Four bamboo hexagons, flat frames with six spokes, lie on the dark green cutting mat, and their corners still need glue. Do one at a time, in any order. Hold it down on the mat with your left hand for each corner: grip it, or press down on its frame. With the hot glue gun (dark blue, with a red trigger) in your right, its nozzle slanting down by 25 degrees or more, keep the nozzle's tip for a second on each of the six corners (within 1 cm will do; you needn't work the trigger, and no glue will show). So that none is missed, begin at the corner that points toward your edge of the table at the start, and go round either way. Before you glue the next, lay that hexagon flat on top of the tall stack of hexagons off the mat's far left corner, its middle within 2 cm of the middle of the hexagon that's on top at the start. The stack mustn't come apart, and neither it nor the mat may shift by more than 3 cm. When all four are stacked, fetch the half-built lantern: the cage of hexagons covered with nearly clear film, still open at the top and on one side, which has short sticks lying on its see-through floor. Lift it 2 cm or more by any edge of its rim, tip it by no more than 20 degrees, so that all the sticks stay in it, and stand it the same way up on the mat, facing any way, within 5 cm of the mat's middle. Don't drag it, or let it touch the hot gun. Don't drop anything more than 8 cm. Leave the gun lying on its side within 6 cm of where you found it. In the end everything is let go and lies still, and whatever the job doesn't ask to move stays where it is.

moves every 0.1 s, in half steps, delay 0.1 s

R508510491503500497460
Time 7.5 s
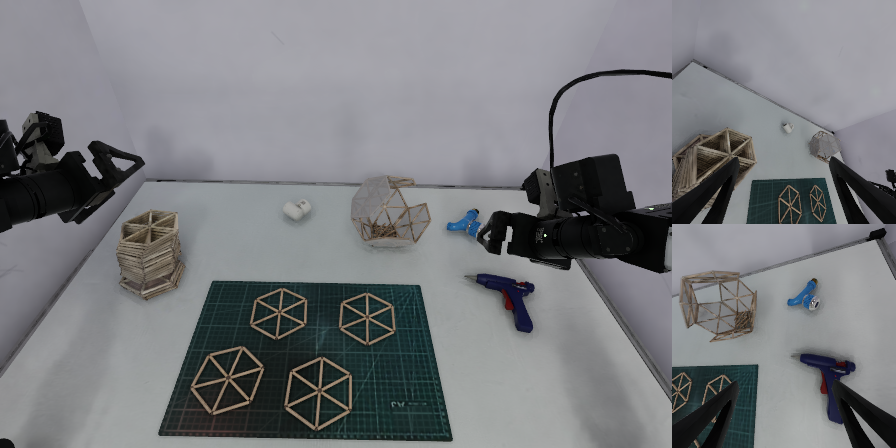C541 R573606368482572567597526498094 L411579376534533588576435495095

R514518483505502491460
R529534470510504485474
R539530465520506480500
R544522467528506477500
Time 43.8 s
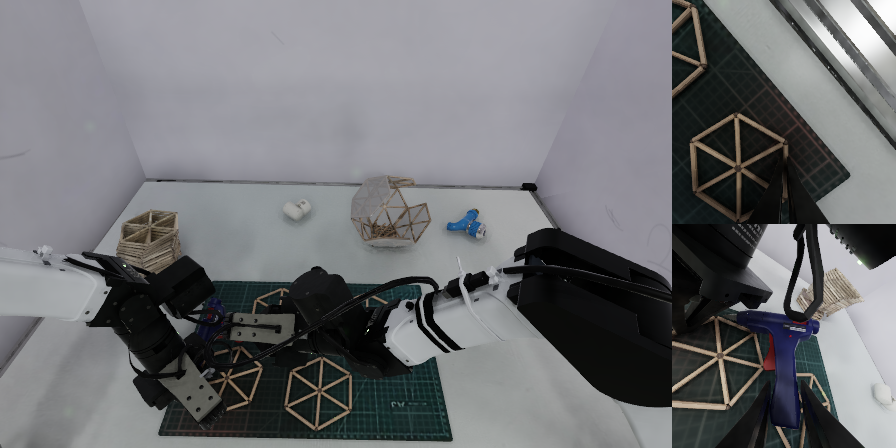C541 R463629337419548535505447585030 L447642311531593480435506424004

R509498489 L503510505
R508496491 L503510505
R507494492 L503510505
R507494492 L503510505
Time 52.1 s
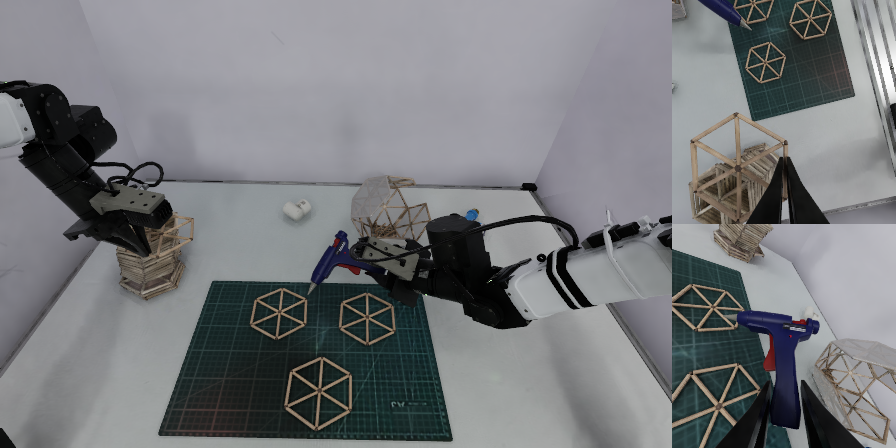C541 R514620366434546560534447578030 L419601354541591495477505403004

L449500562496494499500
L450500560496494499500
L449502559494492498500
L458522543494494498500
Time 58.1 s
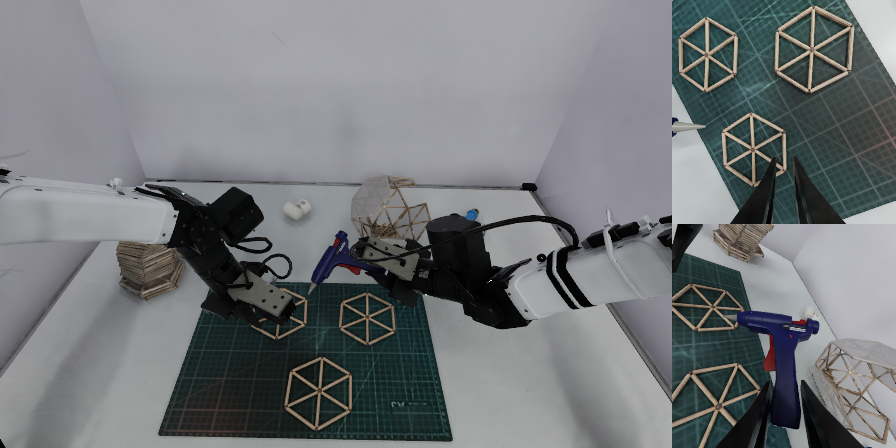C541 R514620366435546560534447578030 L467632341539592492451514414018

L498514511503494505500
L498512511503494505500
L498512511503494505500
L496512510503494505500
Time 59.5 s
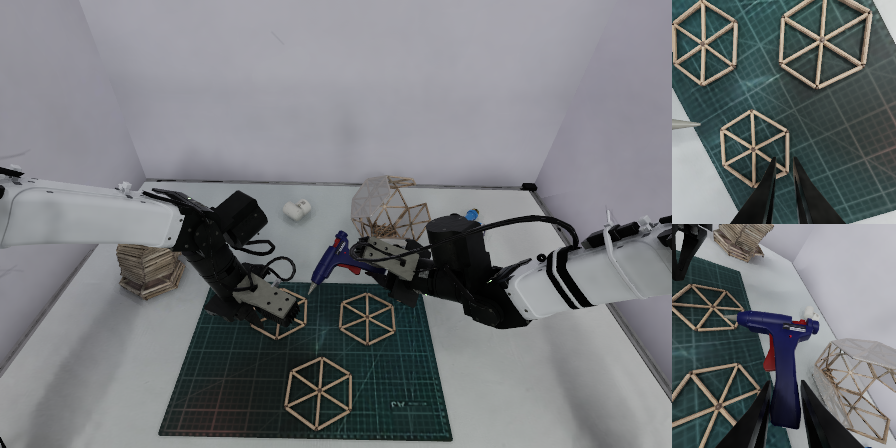C541 R514620366435546560534447578030 L467635343537593495453514413018

R470514455 L503546500
R459514446 L505526504503500497496
R461510453502500507490 L505508507
R474506469502504507490 L505498507
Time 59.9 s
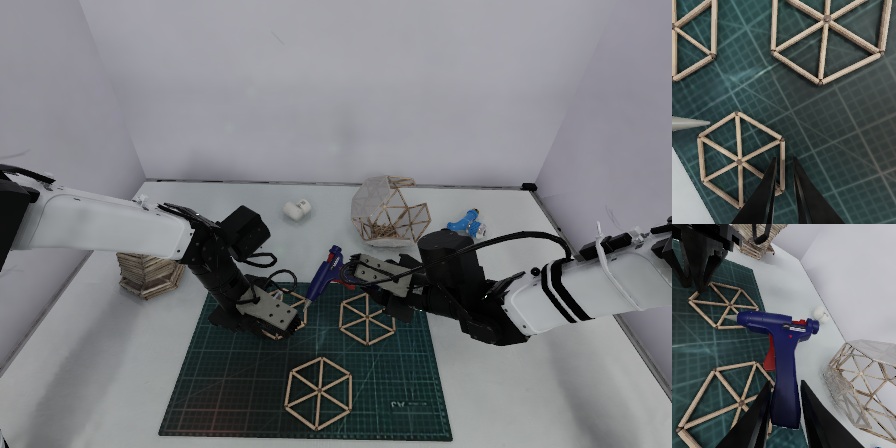C541 R510624358434548558531446579030 L467641342536593494453513413015

R479508479502504507490 L505496504
R483508483500506506490
R482508481500504506490
R480508480500504506490
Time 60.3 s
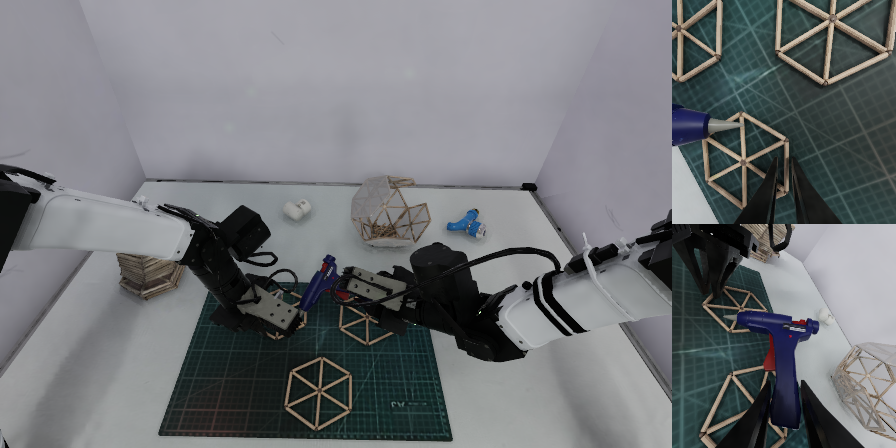C541 R508626355435548559532446578030 L467641343537593495453514413015

R485504484500504506490
R487500491500504506490 L500502500
R491498495500502506490 L500508500
R491496498500502506490 L500514500
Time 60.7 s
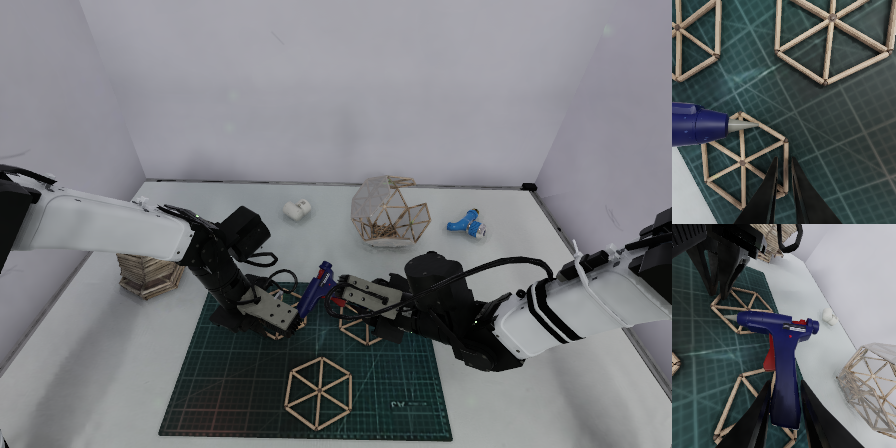C541 R507627353435547559532446578030 L467641343537593495453514413015

R493496496 L500516500
R493498496 L502512501
R493498496 L502512501
R493498496 L502512501500500500490
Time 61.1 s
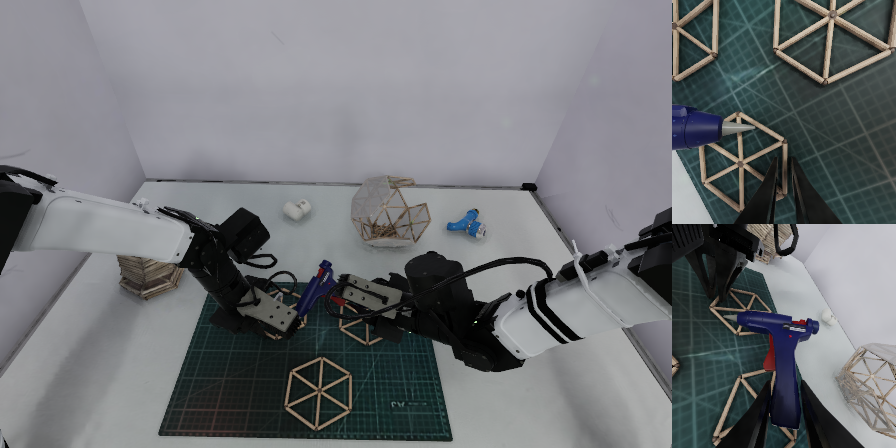C541 R506626353435546560533446578030 L467642343537593496453515413015

R495500496 L502512501500500500490
L505510504
L506510508
L505510510
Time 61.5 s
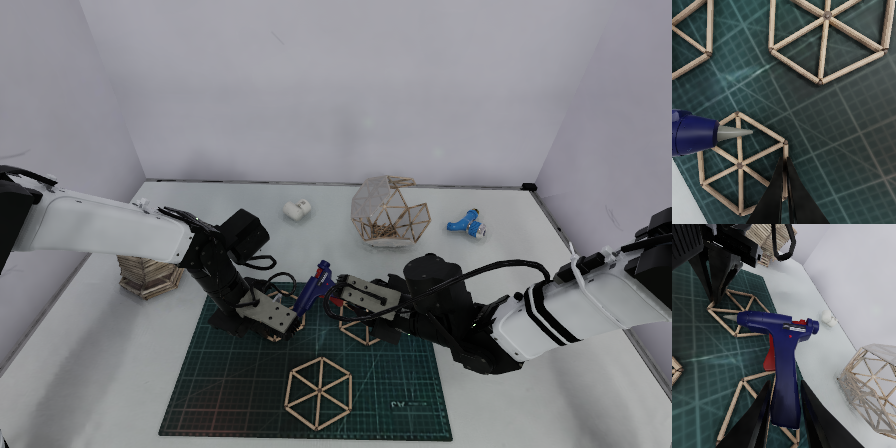C541 R506626353434546560534447578030 L466642342536593494453513412004

L505510510
L506510508
L506510508
L506510508495500503500
L505510507486500507500
L505510507486500507500
L505508507490500505500
L506508505
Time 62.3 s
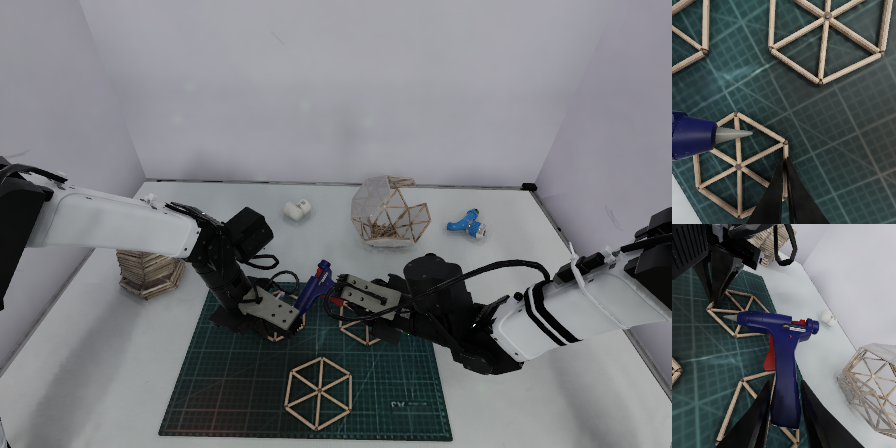C541 R506626353434546560534447578030 L466642342533594490453507412004

L506508505
L505508507
L505508507
L505508507
L505508507
R495504496 L505508507
R490506494 L505508507
R482508487 L505508507
R478506486 L505508507
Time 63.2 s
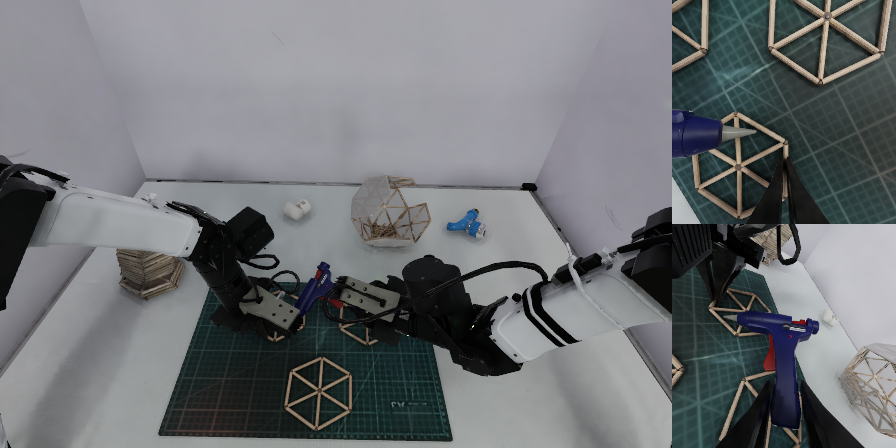C541 R505628352435547559533447578030 L466642342533594490453507412004

R477500490 L505508507
R483492498503504505490 L505508507
R485488502503504505490 L505508507
R483488504503504505490 L505508507
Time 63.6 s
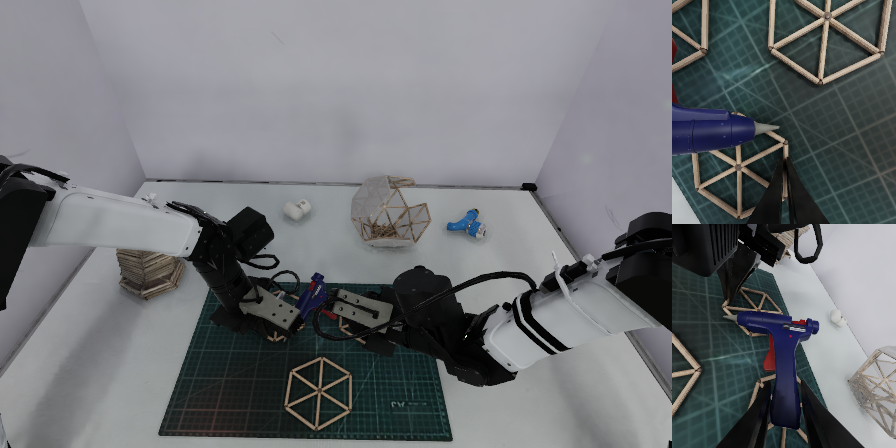C541 R503630349435548559531447579030 L466642342533594490453507412004

R480490501503504505490 L506508505
R477492499503504505490 L505508507
R480492501 L506508505
R486490507 L505508507
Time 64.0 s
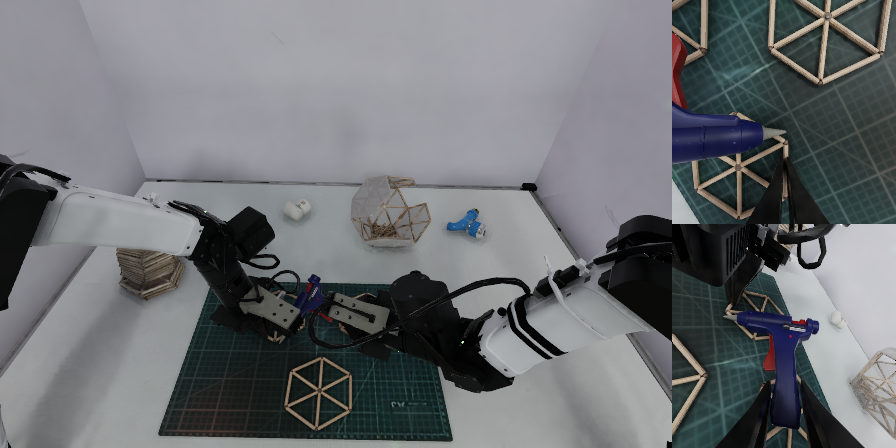C541 R501631347434547559532447578030 L466642342533594489453506412004

R491488511 L506508505
R492488512 L506508505
R492488512 L506508505
R492488512 L505508507
R494490513 L505508507
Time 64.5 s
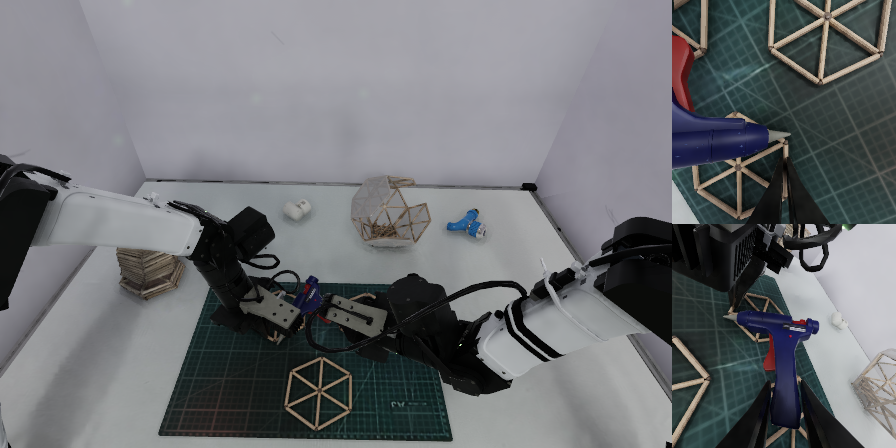C541 R500630347434546560533446578030 L466642342533594489453506412004

R496492507 L506508505
R497496503 L506508505
L506508505
L505508507
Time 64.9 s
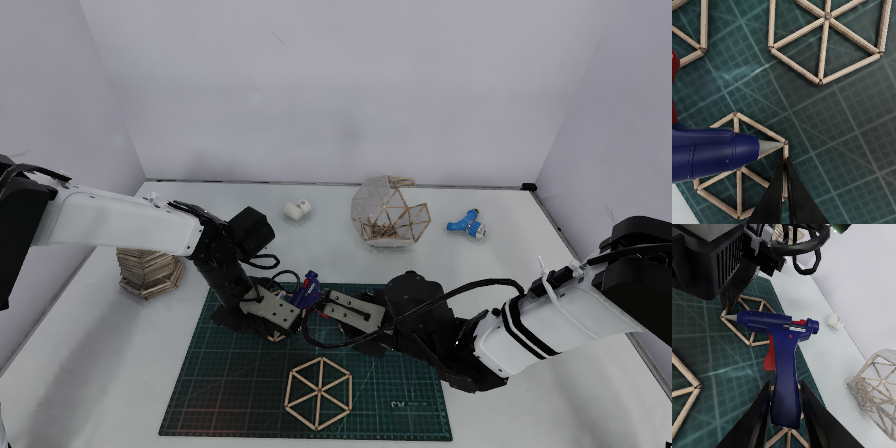C541 R500629349435545561535446577030 L466642342533594489453506412004

L506508505
L506508505
L506508505
L505508507
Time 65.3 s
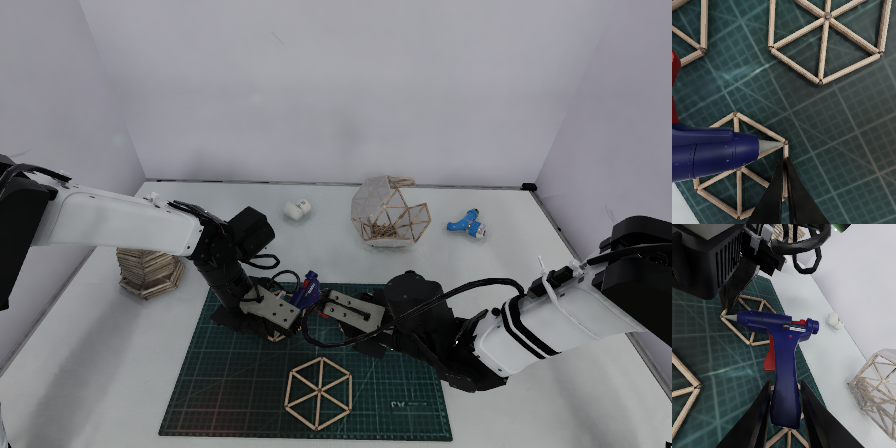C541 R500630349435545561535446577030 L466642342533594489453506412004

L505508507
L506508505
L506508505
L506508505
R519488511 L505508507
R537482522 L505508507
R541478523 L505508507
R549480526 L506508505
R545486518 L506508505
R540498509503494497490 L506508505
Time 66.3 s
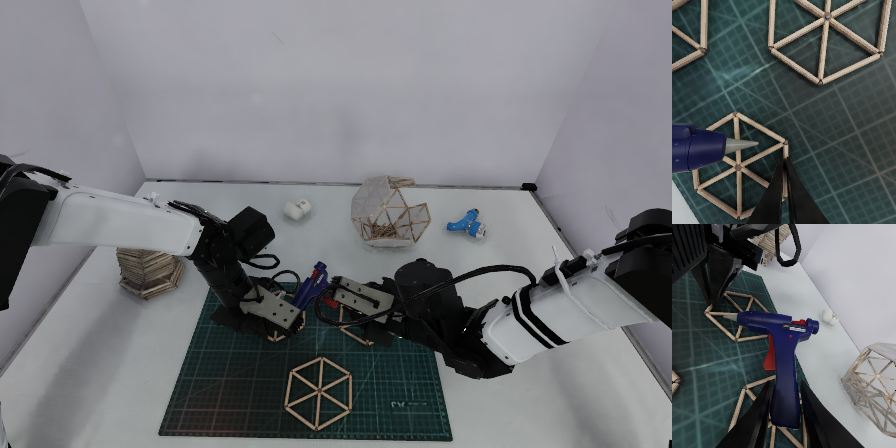C541 R505628354435545561537448577030 L466642342533594489453506412004

R537500506503494497490 L506508505
R530496505504494498490 L506508505
R527492505504496498490 L506508505
R523488501506496500490 L505508507
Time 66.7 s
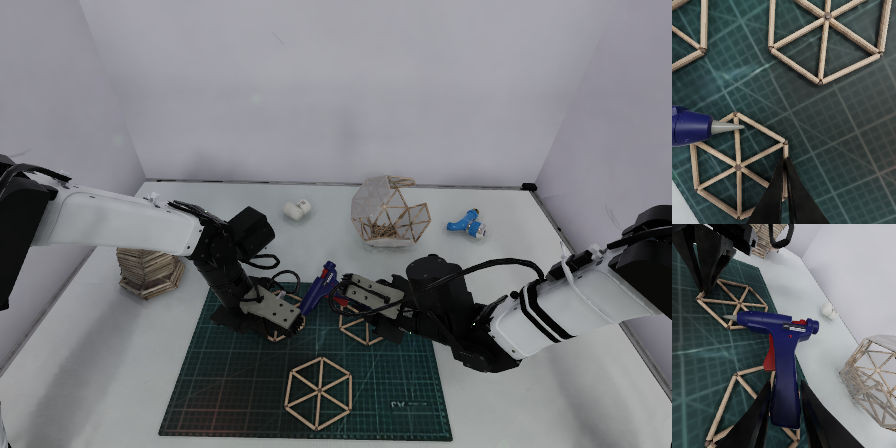C541 R508630355436547560535449578030 L466642342533594489453506412004

R521492500506496500490 L505508507
R521496500506496500490 L505508507
R520498501507496501490 L506508505
R517496502507496501490 L506508505
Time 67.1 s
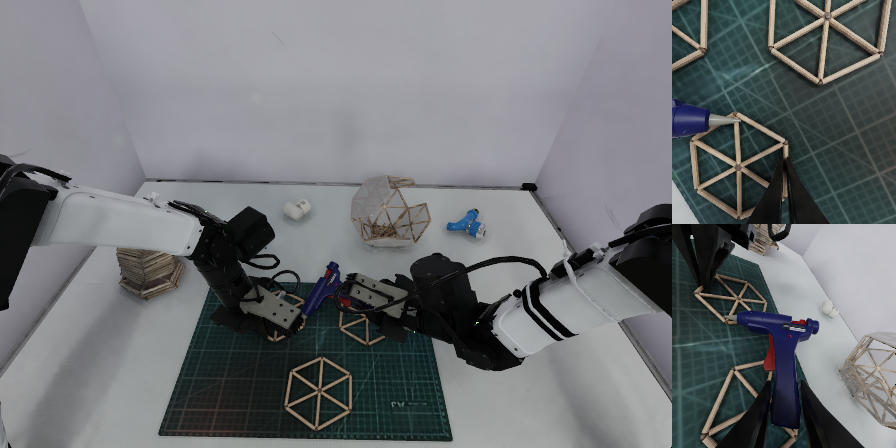C541 R510630356435548560535449579030 L466642342533594489453506412004

R514496499507498501490 L506508505
R511496499506498500490 L506508505
R513496498 L506508505
R513498498 L505508507
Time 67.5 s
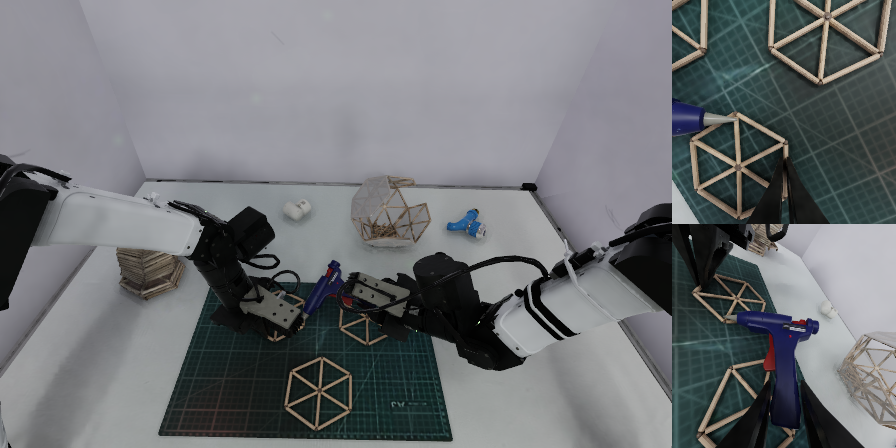C541 R510630356435547560535449578030 L466642342533594489453506412004

R513498498 L505508507
R510496498 L505508507
R507496498 L506508505
R504496498 L506508505
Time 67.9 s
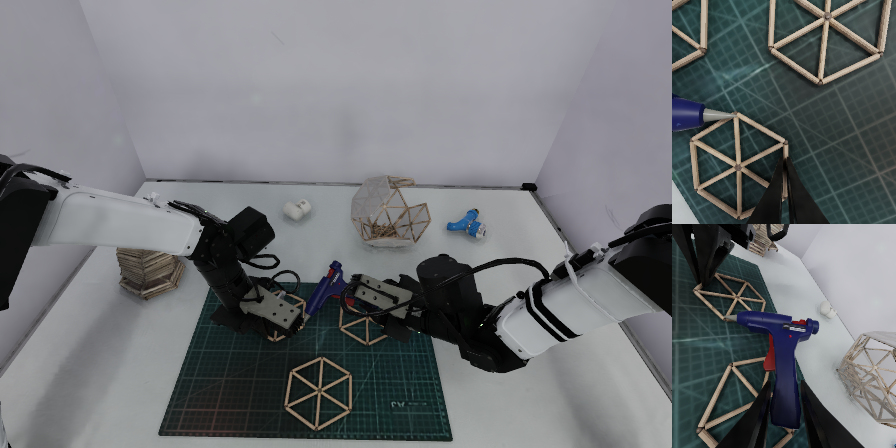C541 R511630356435546560535447578030 L466642342533594489453506412004

R503496500 L506508505
L506508505
L505508507
L506508505
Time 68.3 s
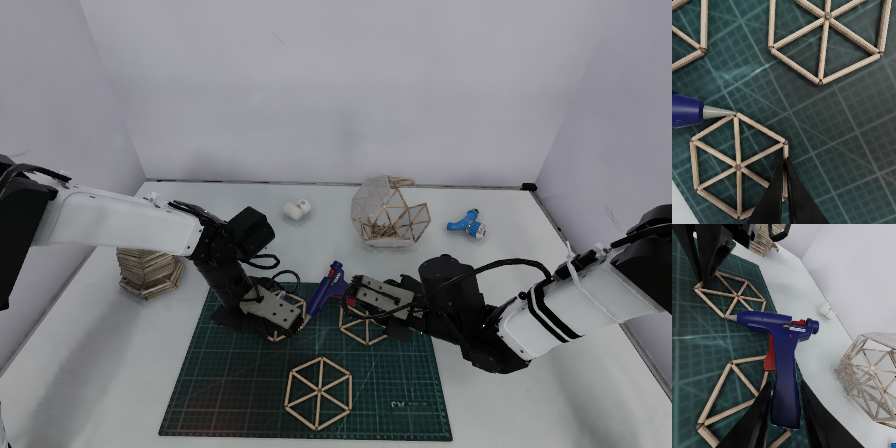C541 R512630356435546560534446577030 L466642342533594489453506412004

L505508507
L506508505
L505508507
L506508505
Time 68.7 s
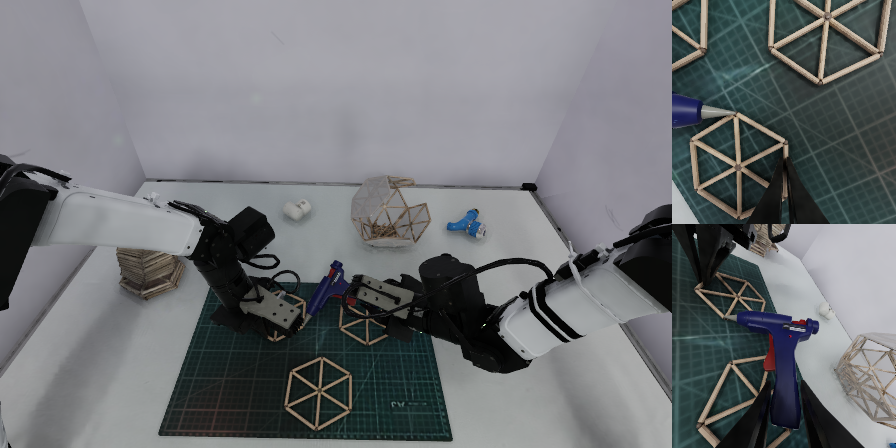C541 R512630356435546560534446577030 L466642342533594489453506412004

L506508505
L506508505
L506508505
R499488526 L505508507
R499480544 L505508507
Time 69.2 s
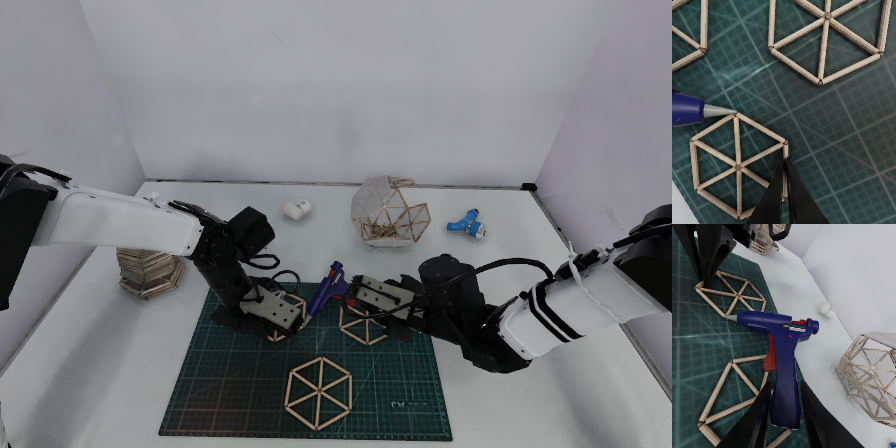C541 R512630356435547560533447578030 L466642342533594489453506412004

R497474553 L505508507
R491478553 L506508505
R489494540 L506508505
R488510532498492499490 L506508505
